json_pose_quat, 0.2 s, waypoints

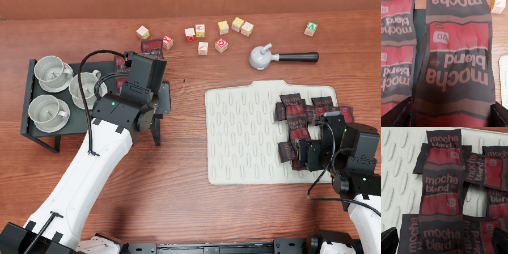R 265 -265 112, 63 7 -78, 10 -99 -1, 78. L 371 144 222, 60 2 -80, 2 -100 0, 57. Camera 25 36 895, 35 2 -94, -3 -100 -3
{"right": {"position": [0.265, -0.265, 0.112], "rotation": [0.021, -0.941, -0.047, -0.335], "gripper": 0.078}, "left": {"position": [0.371, 0.144, 0.222], "rotation": [0.006, -0.949, -0.010, -0.316], "gripper": 0.057}}

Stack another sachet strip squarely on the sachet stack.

{"right": {"position": [0.263, -0.267, 0.108], "rotation": [0.015, -0.942, -0.044, -0.331]}, "left": {"position": [0.371, 0.155, 0.226], "rotation": [0.025, -0.944, -0.027, -0.328], "gripper": 0.017}}
